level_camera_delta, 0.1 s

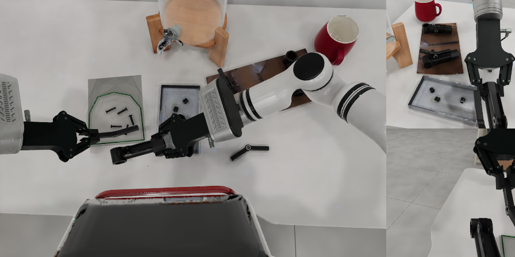R -67 681 175, -79 58 -18, -25 -3 97, 30. L -193 627 176, 67 71 19, 25 2 -97, 9. Camera 796, 0 96 29, 100 0 0

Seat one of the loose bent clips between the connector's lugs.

R500500500500500500470 L502500497500500500491
